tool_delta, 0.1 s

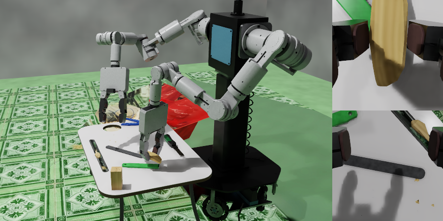R -284 729 1842, -5 92 -39, -92 11 38, 101. L -76 864 1699, -8 99 10, 71 -2 71, 47. Camera 921, 0 34 94, 100 0 0

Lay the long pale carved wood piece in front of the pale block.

R500500500500500500499 L428395488506500462499
